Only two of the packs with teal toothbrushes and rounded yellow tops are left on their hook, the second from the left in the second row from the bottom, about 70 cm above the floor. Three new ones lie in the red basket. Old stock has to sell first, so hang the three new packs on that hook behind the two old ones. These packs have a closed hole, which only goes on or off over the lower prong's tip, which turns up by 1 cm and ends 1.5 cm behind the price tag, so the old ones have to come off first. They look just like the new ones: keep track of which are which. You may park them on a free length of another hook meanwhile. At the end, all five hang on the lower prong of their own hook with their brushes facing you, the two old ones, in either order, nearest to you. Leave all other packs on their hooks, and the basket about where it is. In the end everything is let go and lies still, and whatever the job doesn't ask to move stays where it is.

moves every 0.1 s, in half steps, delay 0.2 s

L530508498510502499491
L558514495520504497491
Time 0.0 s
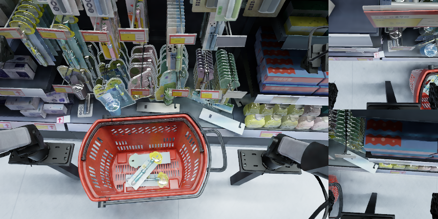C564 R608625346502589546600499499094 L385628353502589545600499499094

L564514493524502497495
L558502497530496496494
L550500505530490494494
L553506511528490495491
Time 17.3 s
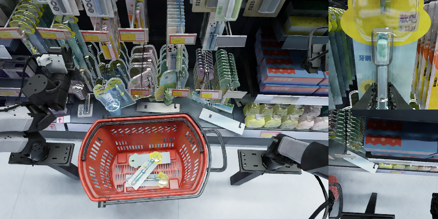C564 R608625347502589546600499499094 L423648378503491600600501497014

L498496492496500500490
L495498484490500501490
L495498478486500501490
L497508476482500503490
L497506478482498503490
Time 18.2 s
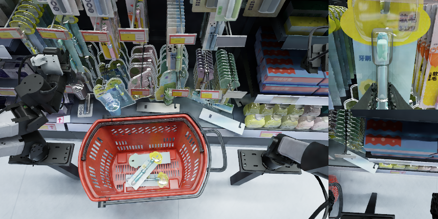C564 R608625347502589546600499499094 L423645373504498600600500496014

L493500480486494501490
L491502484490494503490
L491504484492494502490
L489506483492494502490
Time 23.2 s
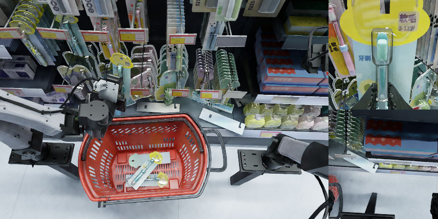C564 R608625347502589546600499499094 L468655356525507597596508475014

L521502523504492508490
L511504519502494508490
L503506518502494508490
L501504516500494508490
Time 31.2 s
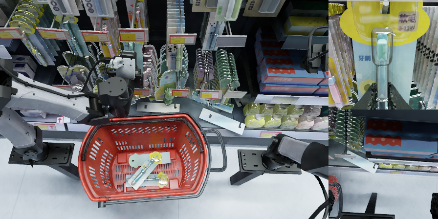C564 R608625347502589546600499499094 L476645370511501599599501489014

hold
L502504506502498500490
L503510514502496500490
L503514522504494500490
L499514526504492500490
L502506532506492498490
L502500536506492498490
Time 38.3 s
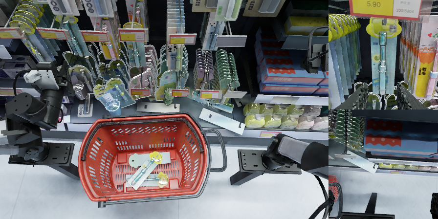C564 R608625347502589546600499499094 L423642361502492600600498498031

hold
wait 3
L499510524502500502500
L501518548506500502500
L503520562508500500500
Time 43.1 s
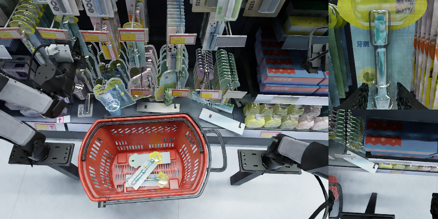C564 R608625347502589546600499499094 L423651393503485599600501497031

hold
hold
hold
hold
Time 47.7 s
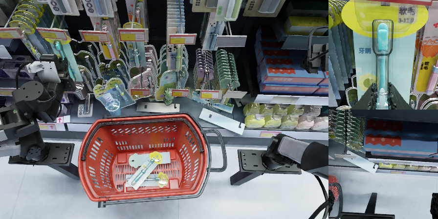C564 R608625347502589546600499499094 L423645366504502600600498496014

L492502494
L492502494
L492502494
L490502495
L490502495
L492500496
L494500496
L494500496
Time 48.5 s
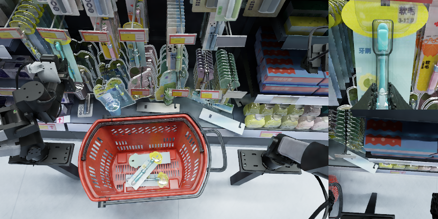C564 R608625347502589546600499499094 L423646365503503600600499497014

L492498496
L492500496
L494500496
L494500496
L494500496
L494500496
L494500496
L498514494498502502490
L502530492498504504490
L503546490496506508490
L503562486495508512490
L503562486493508512490
L505554486495508510490
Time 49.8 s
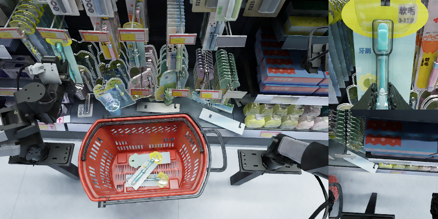C564 R608625347502589546600499499094 L423649365504504600600501496014

L507548490495508512490
L510548491493506514490
L519540479494508506490
L528534466494508498490
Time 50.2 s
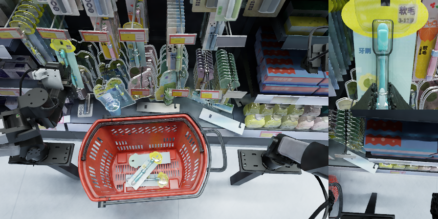C564 R608625347502589546600499499094 L424653363507505600600503493014

L542532460496510494490
L544530462498506494490
L549524471502504496490
L553512477506504494490
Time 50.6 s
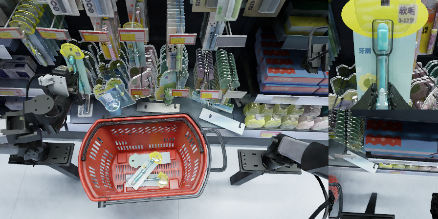C564 R608625347502589546600499499094 L433656357519508598598501481014

L555500485510504491490
L559490485511506489490
L566478490512504493490
L572468496512502497490
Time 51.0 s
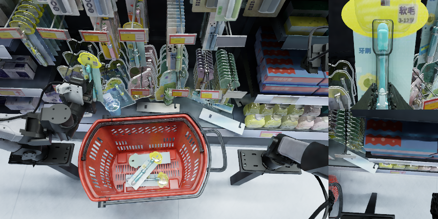C564 R608625347502589546600499499094 L445660354525507597597504475014

L566456500512500495490
L568466504512500499490
L566480504510498507490
L566490504511498511490
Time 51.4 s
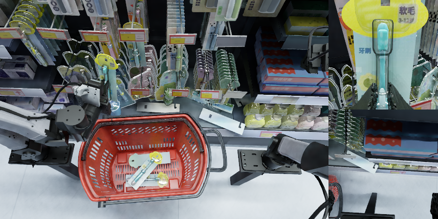C564 R608625347502589546600499499094 L457657354527503596596504473014

L540490502509498510490
L526492509506494508490
L521494515504492508490
L525498521504490508490
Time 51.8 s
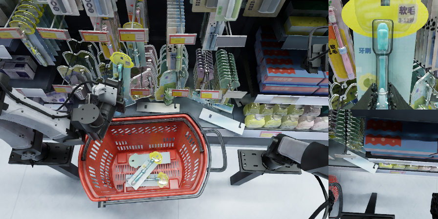C564 R608625347502589546600499499094 L467656355527500596596508473014

L515504517503492510490
L501506520502490508490
L495502522502490508490
L495502524502488506490
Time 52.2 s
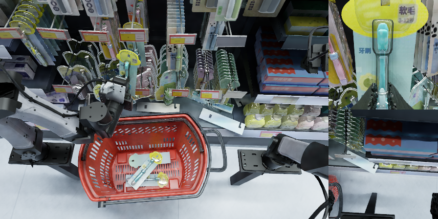C564 R608625347502589546600499499094 L471655357525499597596509475014

L493502522502488506490
L493502520500490506490
L493502522500490508490
L493504518500490508490
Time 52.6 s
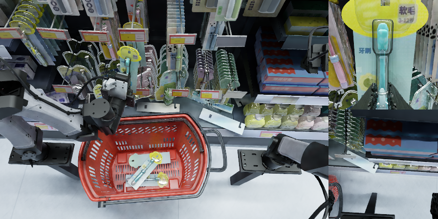C564 R608625347502589546600499499094 L472655360522498598597508478014

L495510512501492510490
L494514506499496512490
L492512504501496510490
L490510505501496510490
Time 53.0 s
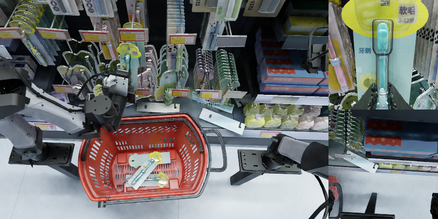C564 R608625347502589546600499499094 L472654362520498598598507481014

L492510504501496510490
L490510505501496510490
L492510504501496510490
L492510504501496510490
L492510504499496510490
L492510504499496510490
L492510504499496510490
L492510504501496510490
L492510504501496510490
L492510502499496510490
L492510502498496508490
L492510502498496508490
L492508502500496508490
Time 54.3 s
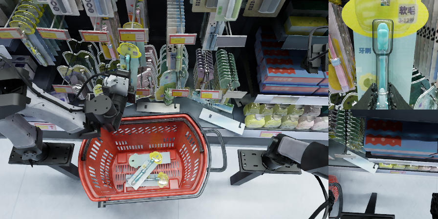C564 R608625347502589546600499499094 L472654362519498598598508481014

L494508502500496508490
L494508502500498506490
L498500508500496502490
L503492514500496496490
L509482516502496494490
L513480513502498492490
L517478509502498492490
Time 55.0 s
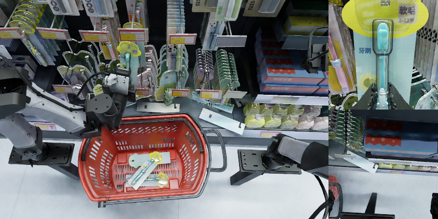C564 R608625347502589546600499499094 L472652364517497598598505483014

L518476507502498492490
L517480509502498494490
L515486509502498496490
L508498508
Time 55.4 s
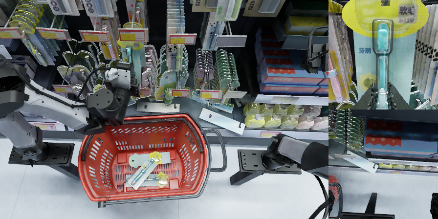C564 R608625347502589546600499499094 L476646365517494598599498483014

L504504506
L500506504
L498508504
L498508504
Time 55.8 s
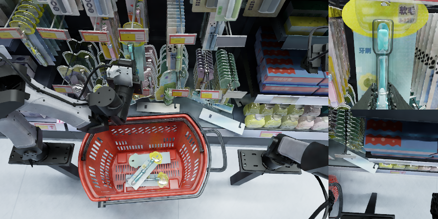C564 R608625347502589546600499499094 L477646366516494599599497484014

L500508504
L500508502
L500508502
L500508502
L500508502
L500508502
L500506502
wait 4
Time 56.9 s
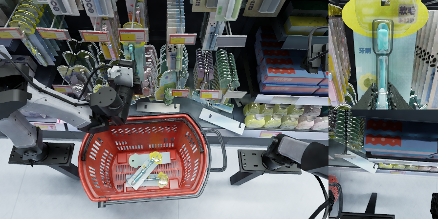C564 R608625347502589546600499499094 L477646366516494599599498484014

hold
L500500504
L500500506500498500490
L502500508
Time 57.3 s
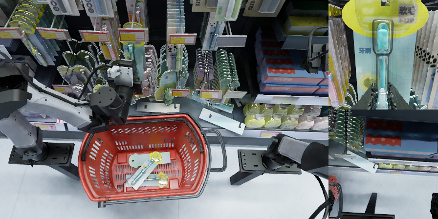C564 R608625347502589546600499499094 L477646366516494599599498484014

L504498508
L504496508500498498490
L502496508
L505500510500498500490
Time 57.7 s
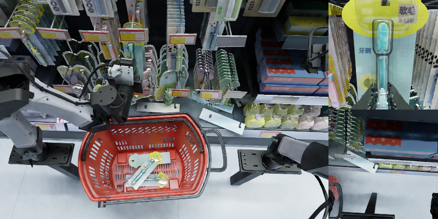C564 R608625347502589546600499499094 L476646367514494599599498486014

L503504512500496500490
L505502510
L502500504
L500496500
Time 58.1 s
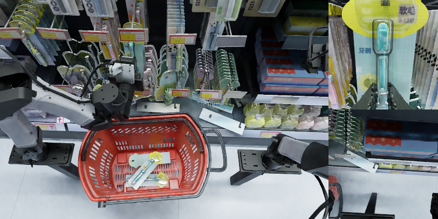C564 R608625347502589546600499499094 L477647369513494599599499487014

L500496500
L500496500
hold
L500496500
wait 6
L500504508
L501510514502498500490
L499516522504496502490
L501518526506494502490
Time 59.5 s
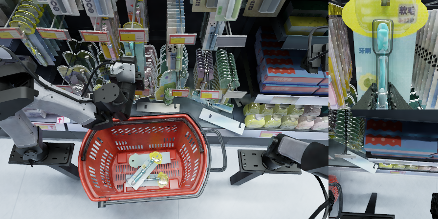C564 R608625347502589546600499499094 L477647370512494599599498488014

L501512528508494502490
L504504530512494499490
L503500522510496501490
L503500514506498502490
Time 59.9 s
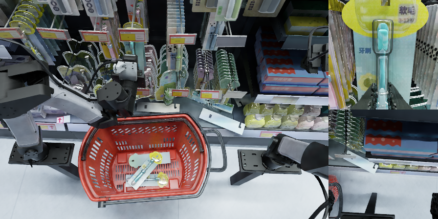C564 R608625347502589546600499499094 L476650375506491599600499493014

L502500504504502502519
L502502502502502502519
L504502502502504500516
L506506502
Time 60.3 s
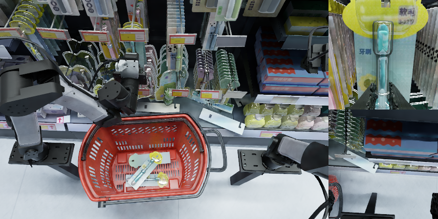C564 R608625347502589546600499499094 L476649376504489599600498495031

L506508500
L506508500
L508512470494512506500
L511516441486520509500
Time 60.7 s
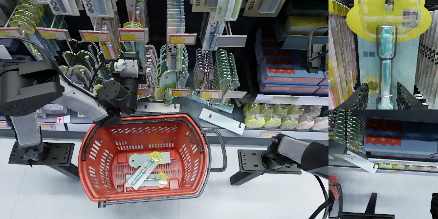C564 R608625347502589546600499499094 L476649377504488599600498496032

L530532432481528511500
L548542431479534511500
L550554453481530513500
L556572459479532519500
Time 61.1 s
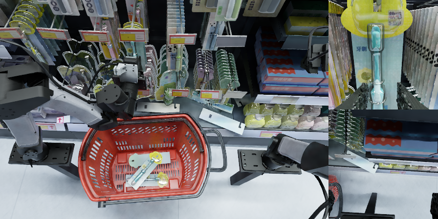C564 R608625347502589546600499499094 L480649369514493599599497486032

L564572455477534517500
L566564452477536515500
L567566446475536513500
L561572445471534514500
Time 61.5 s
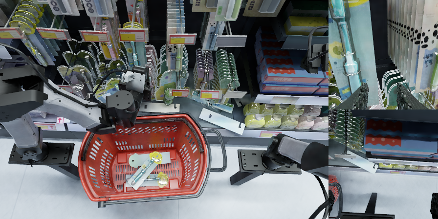C564 R608625347502589546600499499094 L487658364526504596596504474032

L553572445473530513500
L547580441469530514500
L541590436465528516500
L535588440467524518500
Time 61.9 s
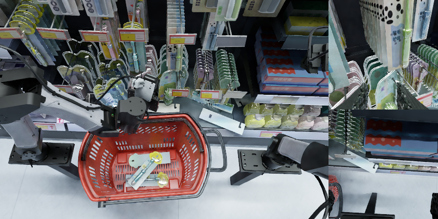C564 R608625347502589546600499499094 L496665358539515591592504460032

L527594434465522520500
L518600431463520522500
L509592435465518522500
L500594432463516524500
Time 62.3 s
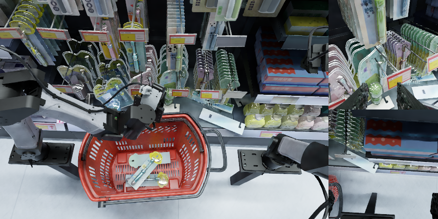C564 R608625347502589546600499499094 L501674350547530583586503450032

L492596428459512526500
L490586434463510524500
L478588429463506526500
L466592428462504530500
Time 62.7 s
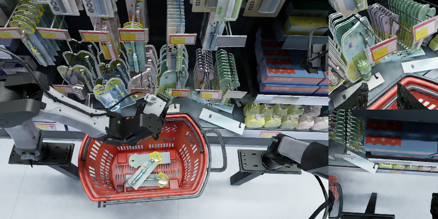C564 R608625347502589546600499499094 L503683341550547573582501443032

L465582436465502528500
L454580434466498532500
L442578433464494534500
L447568441470494532500
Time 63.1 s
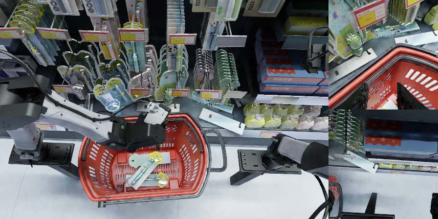C564 R608625347502589546600499499094 L500692332546562564581499441032

L435572441470492536500
L427578442468490540500
L435566453476490533500
L438574455476490533500
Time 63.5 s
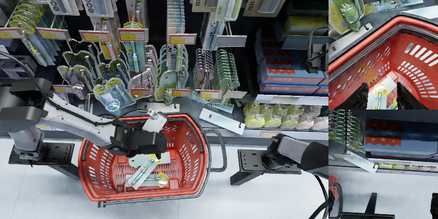C564 R608625347502589546600499499094 L495700323536577553582500443032

L438584455474492535500
L448570463478494531500
L452578467478496529500
L458584468478496529500
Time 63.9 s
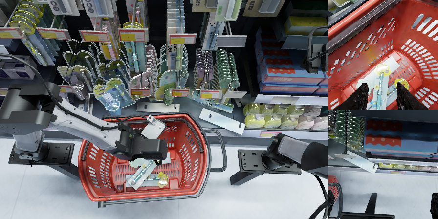C564 R608625347502589546600499499094 L491708319528584546584502445032

L462580472481496527500
L469588478481498525500
L473590481481500523500
L481594483481500521500
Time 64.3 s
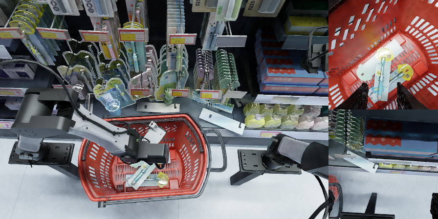C564 R608625347502589546600499499094 L489719315519590538583505445032

L481598489481502519500
L482598493481502515500
L482600495481504513500
L482574495485504511500
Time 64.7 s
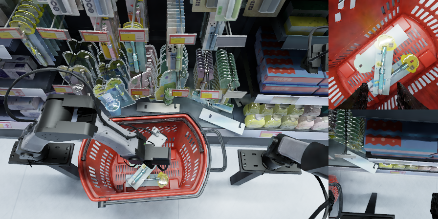C564 R608625347502589546600499499094 L489733314513595530583507444032

L480574493485506511500
L477578491483508511500
L474590491483508511500
L468578492485506513500
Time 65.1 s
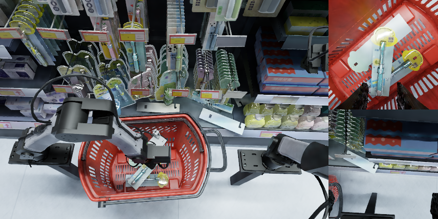C564 R608625347502589546600499499094 L489744314511597523582504443032

L465566490487506511500
L471556490486506509500
L472552492488504509500
L466550492489504511500
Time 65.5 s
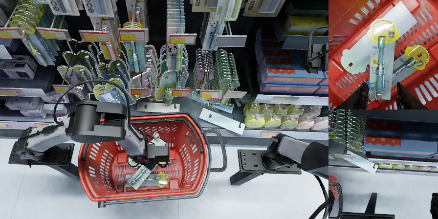C564 R608625347502589546600499499094 L487754314510598517581502441032

L464544492491504511500
L466538492491504511500
L468534492493504510500
L466534494493502510500
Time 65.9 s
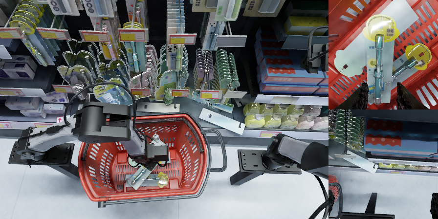C564 R608625347502589546600499499094 L486759313510599513580500440032

L464534492493502512500
L462534492493502512500
L462528494493502512500
L464522494495502512500
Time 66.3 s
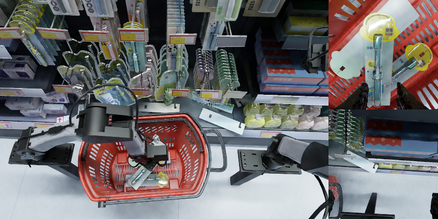C564 R608625347502589546600499499094 L486762313510599511579499439032

L464518494495502512500
L464518492495502512500
L462518492497500512500
L462518494497500512500
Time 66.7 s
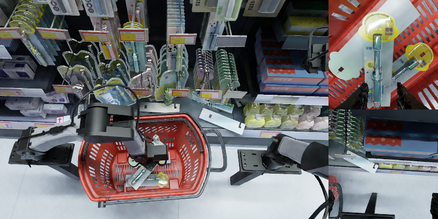C564 R608625347502589546600499499094 L486763313511599511579498439032

L462518494497500514500
L460518494497500514500
L460518494497500514500
L458518494497500514500
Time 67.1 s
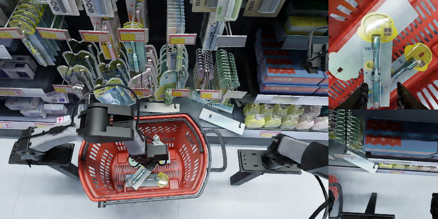C564 R608625347502589546600499499094 L487763313511599510579497439032

L458518494497500514500
L458518494497500514500
L458518494497500514500
L458518492497500514500
L462516494497500514500
L468510496497500510500
L472508496497500510500
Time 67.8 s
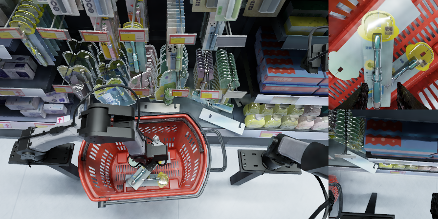C564 R608625347502589546600499499094 L486764313510599510579498439032

L472506496499500510500
L472506496499500510500
L472506496499500510500
L472506496499500510500
L472506496499500510500
L472506496499500510500
L472506496499500510500
L474506497498500508500
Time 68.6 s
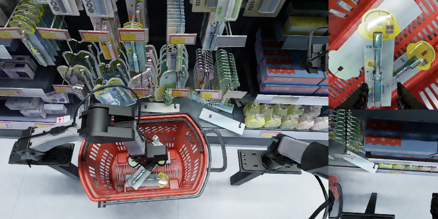C564 R608625347502589546600499499094 L485764313509599510579498439032

L478506497498500506500
L484504499
L488504499
L490502499
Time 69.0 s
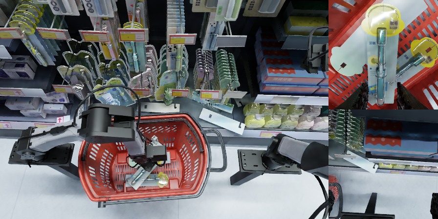C564 R608625347502589546600499499094 L483764313507599509579500439032

L490502501
L490502501
L490502501
L490502501
L490502501
L492502500
L494502500
hold
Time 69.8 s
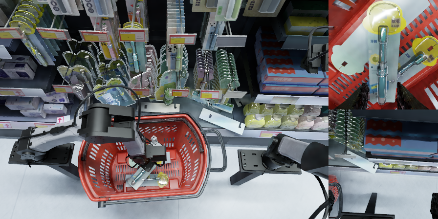C564 R608625347502589546600499499094 L482764312506599509579500439032

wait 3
L502530502504500502500
L504560504506502502500
L510562505506502500500
L528556506508502494500
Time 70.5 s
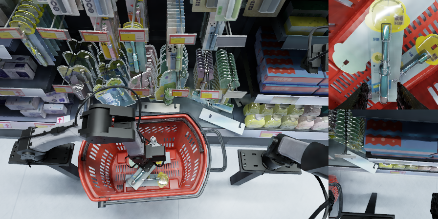C564 R608625347502589546600499499094 L479769312503600509579503439032

L549540509511504487500
L561538511511504483500
L551526511511504485500
L543520510509502487500
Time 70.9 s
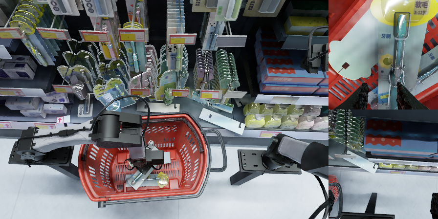C564 R608625347502589546600499499094 L478779312500600509579506439032

L540516508509502487500
L544516508509502487500
L540510508509502487500
L540508508509502487500
